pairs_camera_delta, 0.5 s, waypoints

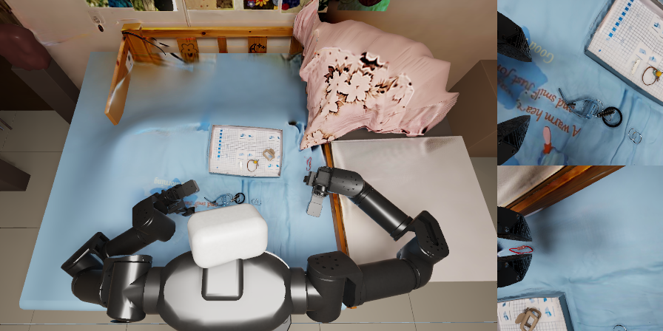R 264 68 1197, 3 7 100, -96 -27 5, 16. L -247 142 1184, 24 7 97, 46 87 -17, 72. Camera 1320, 1 -40 -91

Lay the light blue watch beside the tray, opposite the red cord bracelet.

R: position x=+0 y=+0 z=+0 grip=+1 | L: position x=+128 y=-7 z=+89 rotation rx=-13.5 ry=+0.7 rz=+28.5
